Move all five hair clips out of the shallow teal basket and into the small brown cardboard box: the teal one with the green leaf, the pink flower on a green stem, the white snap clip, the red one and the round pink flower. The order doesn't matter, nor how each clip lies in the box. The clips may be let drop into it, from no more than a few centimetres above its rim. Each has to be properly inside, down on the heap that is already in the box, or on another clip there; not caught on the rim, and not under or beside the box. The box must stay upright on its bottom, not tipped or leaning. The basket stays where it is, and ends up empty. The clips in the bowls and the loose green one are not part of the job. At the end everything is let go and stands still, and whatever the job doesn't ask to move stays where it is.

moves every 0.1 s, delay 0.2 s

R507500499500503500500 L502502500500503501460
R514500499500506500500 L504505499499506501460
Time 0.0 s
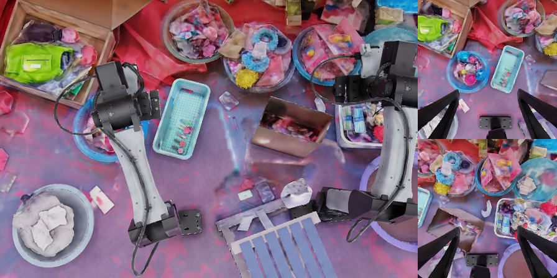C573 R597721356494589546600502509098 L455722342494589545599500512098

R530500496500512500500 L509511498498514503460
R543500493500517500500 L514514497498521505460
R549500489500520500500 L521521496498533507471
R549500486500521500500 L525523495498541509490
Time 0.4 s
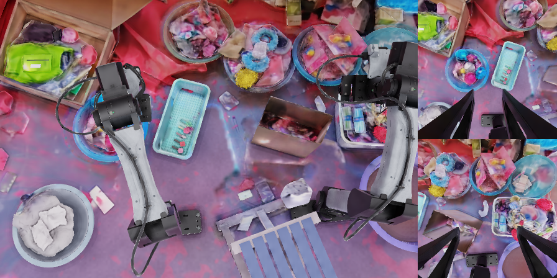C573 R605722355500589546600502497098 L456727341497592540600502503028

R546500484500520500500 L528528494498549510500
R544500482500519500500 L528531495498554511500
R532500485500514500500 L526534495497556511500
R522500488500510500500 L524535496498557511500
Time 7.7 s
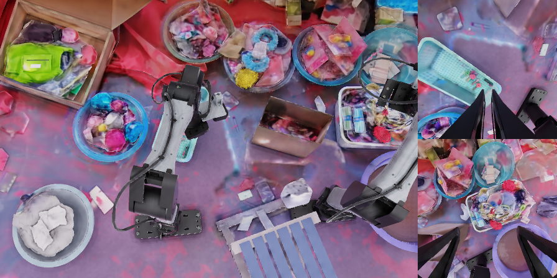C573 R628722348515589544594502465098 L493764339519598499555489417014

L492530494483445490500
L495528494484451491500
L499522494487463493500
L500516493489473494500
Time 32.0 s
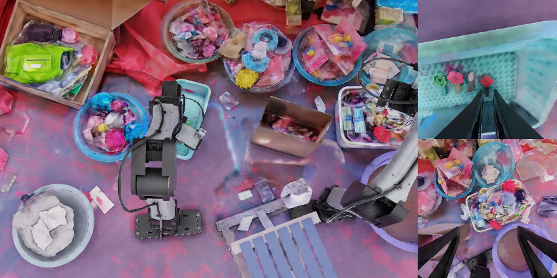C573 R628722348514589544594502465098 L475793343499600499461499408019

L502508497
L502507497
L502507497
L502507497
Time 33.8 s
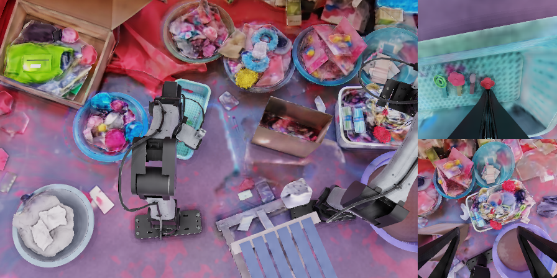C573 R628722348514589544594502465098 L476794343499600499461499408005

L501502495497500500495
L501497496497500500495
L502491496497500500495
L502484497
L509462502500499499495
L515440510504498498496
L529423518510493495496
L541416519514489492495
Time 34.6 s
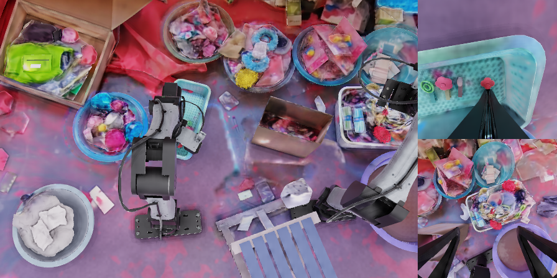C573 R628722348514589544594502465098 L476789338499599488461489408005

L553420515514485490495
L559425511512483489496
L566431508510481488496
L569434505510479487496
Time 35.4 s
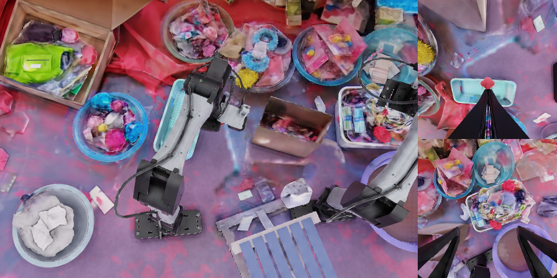C573 R628722348514589544594502465098 L514750343516598508481511402005

L578472498502477488495
L578475499503477488495
L579483501504477488495
L578489502505477488495
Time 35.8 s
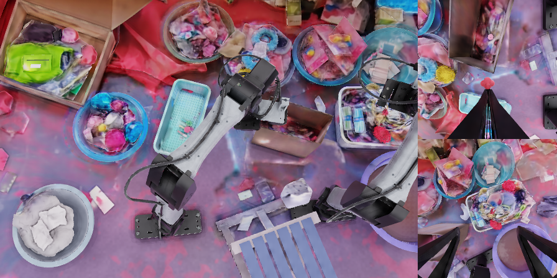C573 R628722348514589544594502465098 L541743341525596513497514401005

L566497502503481492495
L557501502503486495495
L539499505503489496495
L528495505504492496495
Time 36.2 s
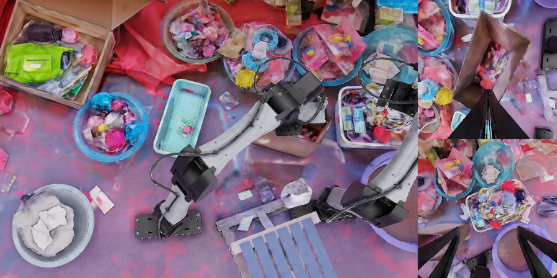C573 R628722348514589544594502465098 L565747340529594517511514402005

L515487505504494496495
L510483505505496496495
L507482504505497496495
L506484503505497497495
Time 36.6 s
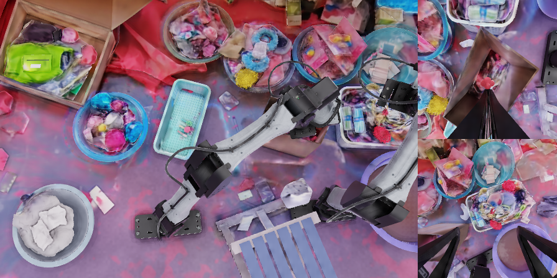C573 R628722348514589544594502465098 L570749341529594518516514402005

L506484503504498497495
L506484503504498497495
L504487502503499497495
L501494500
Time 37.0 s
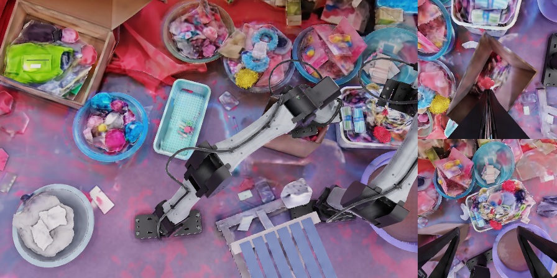C573 R628722348514589544594502465098 L571746342531593521518516403005

L500497500
L500497500
L500497500
L500497500
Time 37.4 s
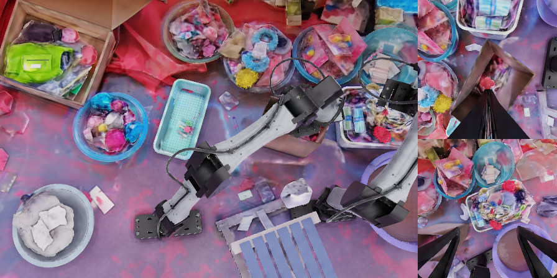C573 R628722348514589544594502465098 L571746342531593522518517403005

L500497500
L500498500
L500498499
L500498499
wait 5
L500498499500500500514
L500498500500500500505
hold
hold
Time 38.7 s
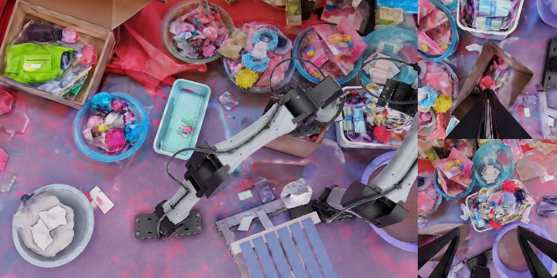C573 R628722348514589544594502465098 L572746342531592523518517403011

L492495500500500501507
L484490501500500501507
L461484504500503501500
L440478506500506502500
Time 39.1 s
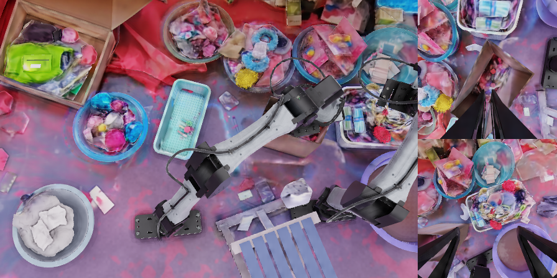C573 R628722348514589544594502465098 L570745341530593522518517403016

L418486508499512506500
L413499507498518508500
L415519503496524511500
L417531501495528513500
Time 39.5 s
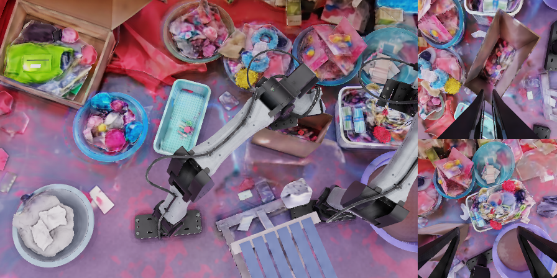C573 R628722348514589544594502465098 L548738345527594521513518403016

L420539500494530512500
L422541499494531511500
L425545498495531511500
L428548498495531510500
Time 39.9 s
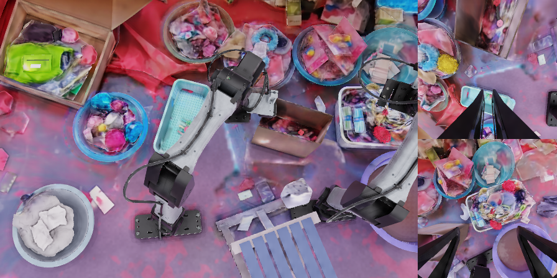C573 R628722348514589544594502465098 L519749348517598510491512401016

L432553499496531510500
L432557499496531511500
L436564497495529512500
L440569495495527512500
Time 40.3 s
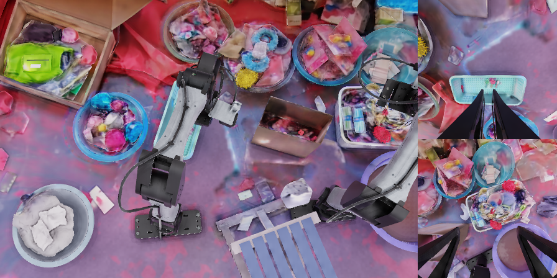C573 R628722348514589544594502465098 L496764349509600503466506406016

L457564492493520509500
L470558488491514506500
L483543487492508503500
L489532486493505502500
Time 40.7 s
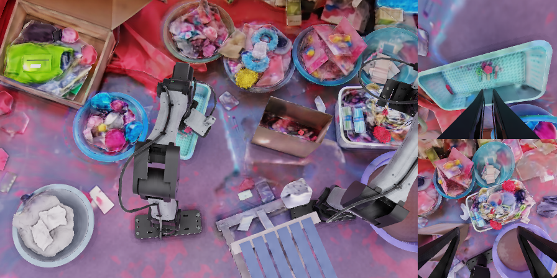C573 R628722348514589544594502465098 L482781351501600503448503414016

L493524487494503501500
L494521487494502501500
L494519487493501501500
L494518487493500501500
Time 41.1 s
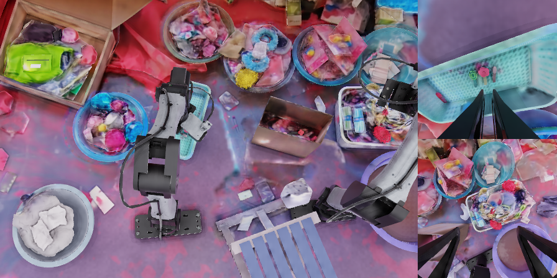C573 R628722348514589544594502465098 L481785351500600504445503416016

L494517488493500501500
L494517488493500501500
L494517488494500501500
L495513489495500500500
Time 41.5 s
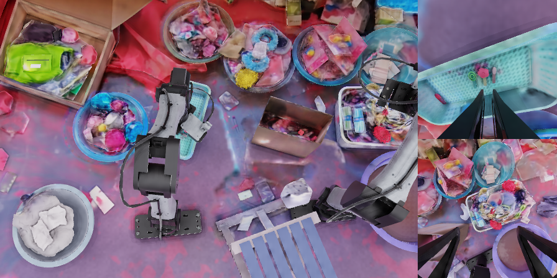C573 R628722348514589544594502465098 L481787350500600501445501416016

L497507494
L499503498
L500502499
hold
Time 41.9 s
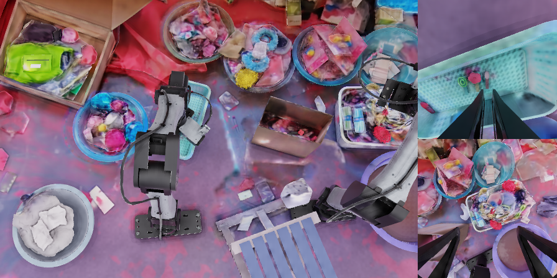C573 R628722348514589544594502465098 L479789348499600498445498416016

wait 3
L501504499500498500500
L501508498500496500500
L501510498499497500500
L501510498499497500500
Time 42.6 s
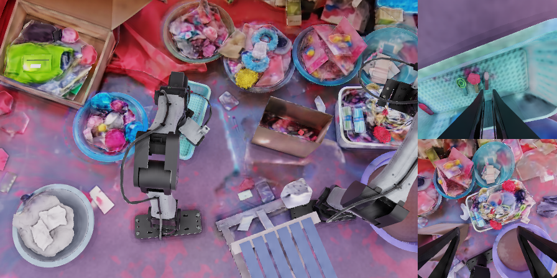C573 R628722348514589544594502465098 L479791348499600498445498416016

L501510499
L501510499
L501508499
L501509499
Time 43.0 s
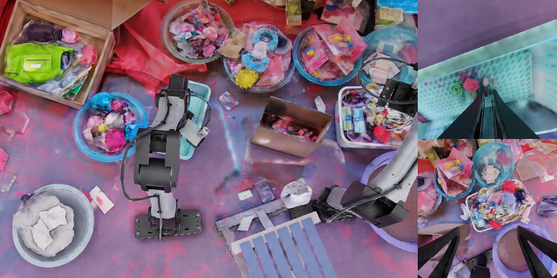C573 R628722348514589544594502465098 L479794348499600498446498416016

L501509498499498500484
L501508497499498500484
L500508493497498501495
L499509493497498501495
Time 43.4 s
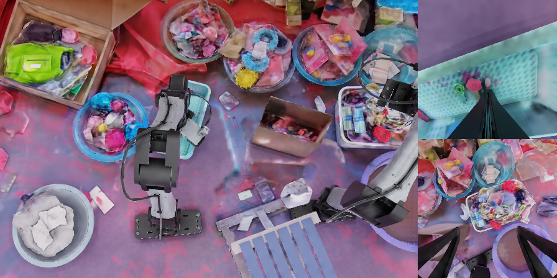C573 R628722348514589544594502465098 L480794349500600500446500416005

L499509493497498501495
L500503493497498501495
L499498493497498501495
L500490494497498501495
L501482496498498501495
L508456500500494498495
L516432509505491496495
L531414517512485492495
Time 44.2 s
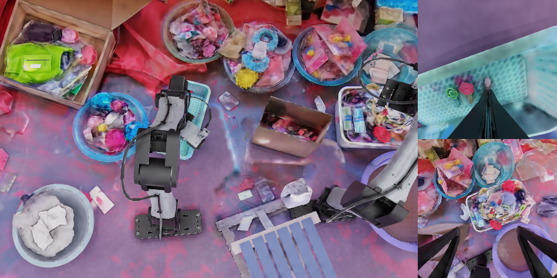C573 R628722348514589544594502465098 L479792344499599490447491416005

L546408518514480489495
L561415512513477486495
L569422508511474485495
L577431503509472484495
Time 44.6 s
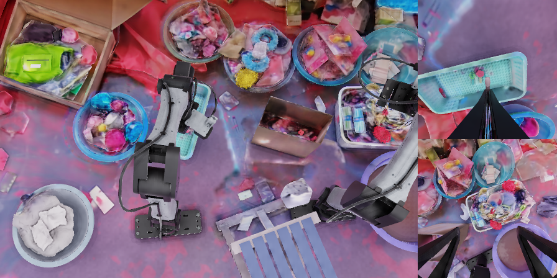C573 R628722348514589544594502465098 L492766348507600498461501408005

L581435501508471483495
L585443498507470483495
L586451496505469482495
L587464495502469483495
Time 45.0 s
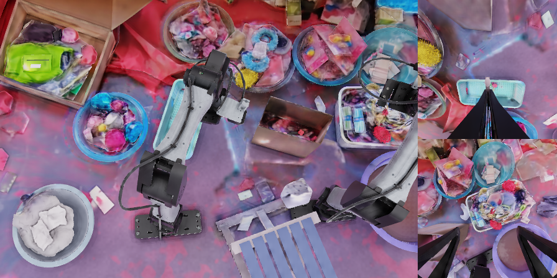C573 R628722348514589544594502465098 L515751349518598509479513403005

L588475498501469483495
L580487499500474487495
L570495499500478491495
L549498501501484494495
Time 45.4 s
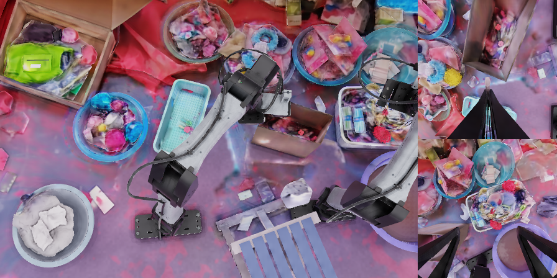C573 R628722348514589544594502465098 L544744347530594517503517402005

L533499503502488496495
L516493504503492497495
L510487504504494497495
L507484503504496497495
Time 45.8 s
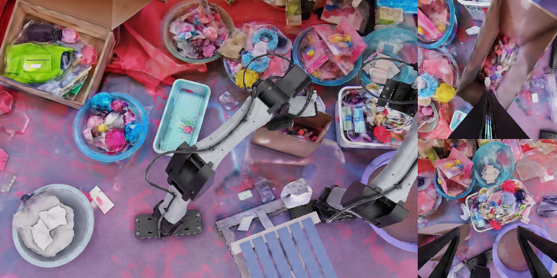C573 R628722348514589544594502465098 L556749346529594518514514402005

L508484503504497497495
L508485502504498497495
L508486502504499497495
L505490500503499498495
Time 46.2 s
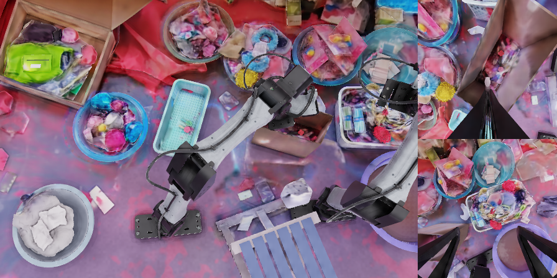C573 R628722348514589544594502465098 L556748347530593520517516403005

L503493501
L501495501
L501496501
L500498500
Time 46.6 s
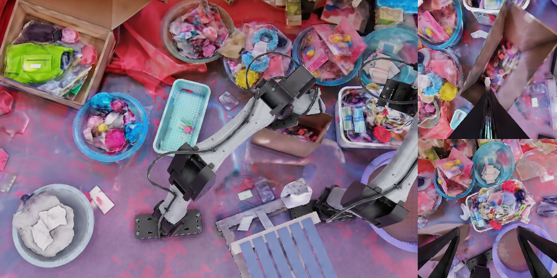C573 R628722348514589544594502465098 L558746347531593522518517403005

hold
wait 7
L500498499500501499514
L500498500500501499505
hold
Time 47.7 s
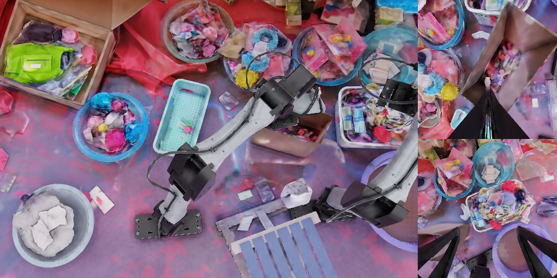C573 R628722348514589544594502465098 L558746347531592523518518403008

hold
L493492500500500500508
L486485501500500500508
L461483503499504502500
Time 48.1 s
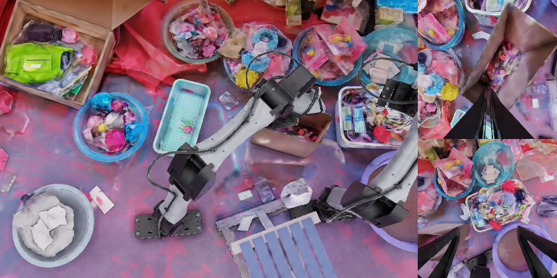C573 R628722348514589544594502465098 L558745347531592523518518403015

L439483505499507504500
L421494507498513507500
L416511502496520510500
L419533499493525513500
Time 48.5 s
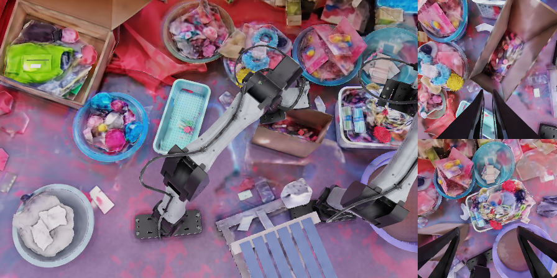C573 R628722348514589544594502465098 L542739350528593523516519403017

L422545498492528514500
L425552495492529513500
L427553494492529513500
L432555495494530512500
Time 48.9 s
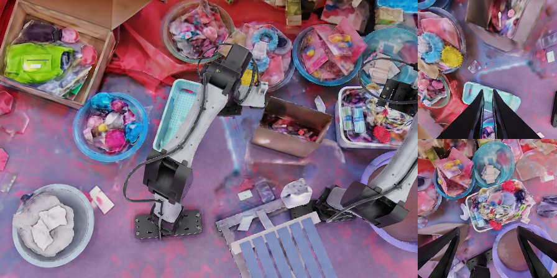C573 R628722348514589544594502465098 L514751353517598511494512401017

L434558496494529512500
L438567494493528513500
L442573493492527514500
L458569489491520511500
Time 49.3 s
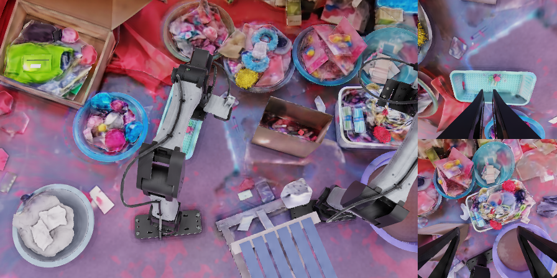C573 R628722348514589544594502465098 L491770356507600506467508406017

L471562485490513507500
L484544484491507504500
L489532484492504502500
L492524485492502502500
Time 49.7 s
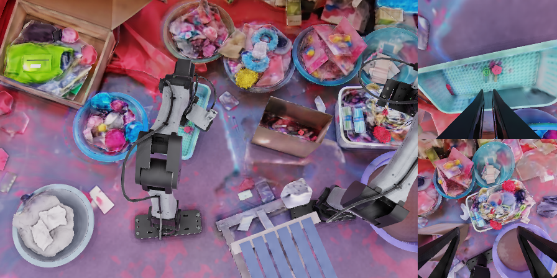C573 R628722348514589544594502465098 L484783356501600504455504411017

L493521485492501501500
L494520485492500501500
L494519485493499501500
L494518485493499501500
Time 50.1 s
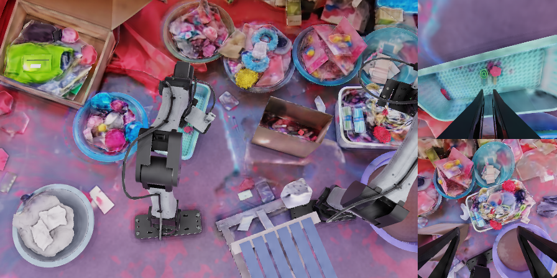C573 R628722348514589544594502465098 L483785356500600504453504412017

L494518484492499501500
L494517485492499501500
L494517485492499501500
L495513487494499501500
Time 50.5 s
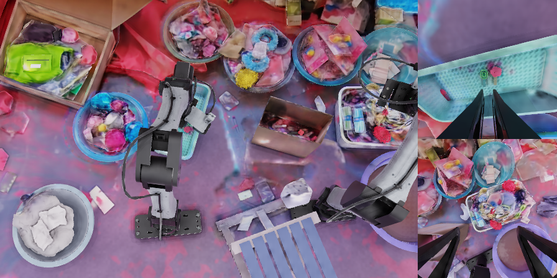C573 R628722348514589544594502465098 L483786356500600503453503412017

L497507492496500500500
L498503496
L499501498
hold
